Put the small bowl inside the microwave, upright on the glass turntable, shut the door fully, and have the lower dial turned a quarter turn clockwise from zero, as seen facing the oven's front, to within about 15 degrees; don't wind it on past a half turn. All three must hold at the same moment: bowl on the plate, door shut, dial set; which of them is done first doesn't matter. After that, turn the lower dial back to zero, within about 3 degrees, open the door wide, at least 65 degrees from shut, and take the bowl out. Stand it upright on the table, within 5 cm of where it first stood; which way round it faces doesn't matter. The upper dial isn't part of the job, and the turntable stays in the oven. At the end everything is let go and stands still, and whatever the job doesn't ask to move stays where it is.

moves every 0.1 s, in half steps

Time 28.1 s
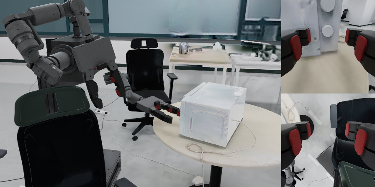C520 R465614546528596497421521442106e382524508 L559684647572511432431504428106e451653782 E500552

L505500495
L506500497
L505498495
L505498495
L504498497e491504494
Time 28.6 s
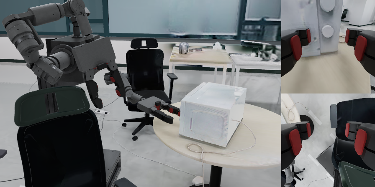C520 R465614546528596497421521442106e382524508 L560684646572511432431504428106e451653781 E500552

L493500505e480506502
L482500512
L488500512493488503500
L500502510485476505500
L508502509481472506500
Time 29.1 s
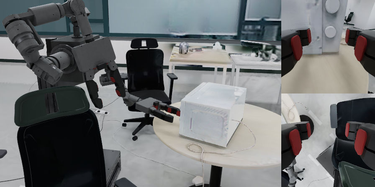C520 R465614546528596497421521442106e382524508 L559683648579508440440498420106e443657775 E500552

L509502506481472506500
L511498504480472504500
L511498504482472503500
L507496503487480505500
L505496503489486504500
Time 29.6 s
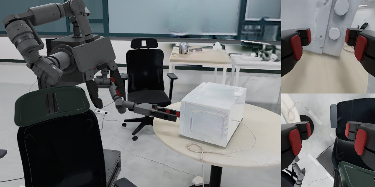C520 R465614546528596497421521442106e382524508 L561683649590504457458483411106e435659757 E500552

L503500504494492501500
hold
hold
hold
hold
L515498495
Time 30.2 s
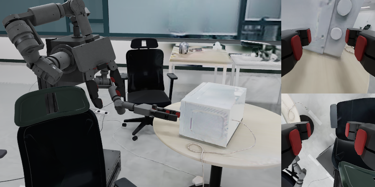C520 R465614546528596497421521442106e382524508 L562684650591504459461481410106e435659755 E500552

L531496490502500500500
L529496501
L521500512
L513502516507500497500
L509502515513500495500
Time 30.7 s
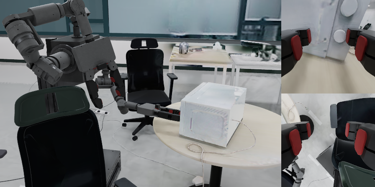C520 R465614546528596497421521442106e382524508 L567683650591504459460484410106e438659754 E500552

L505496507524500489500e514498509
L502492502534500485500e516496507
L503490504537502483500
L500490500537502483500
L502490500538502484500
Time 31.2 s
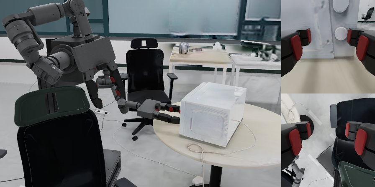C520 R465614546528596497421521442106e382524508 L567682651591504459459521411106e440658756 E500552

L502490500538502484500
L500490500537502482500
L500490500537502482500
L500490500537500482500
L500490498537500482500
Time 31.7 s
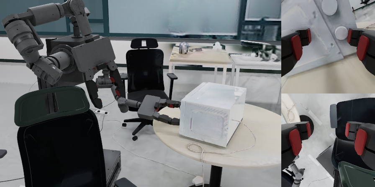C520 R465614546528596497421521442106e382524508 L568679650591504459464556425106e439659756 E500552

L502492500534502485500e509498504
L502492500530502488500e509498506
L500496500515500493500
hold
hold
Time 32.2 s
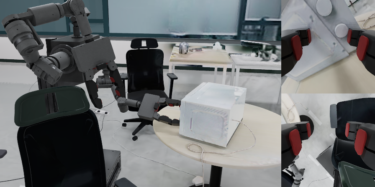C520 R465614546528596497421521442106e382524508 L567679650591504459468569435106e440659756 E500552

hold
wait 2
L500504502485500509500
L501510504469498516500
L501510504461498518500
L498510502459498518500
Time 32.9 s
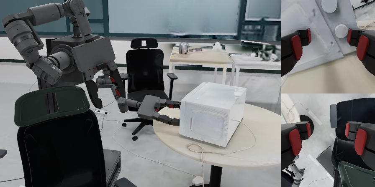C520 R465614546528596497421521442106e382524508 L568681651591505459462549421106e440658757 E500552

L500510502459498518500
L500510502459498518500
L500508500459498518500
L500510500459498518500
L500510500459498518500
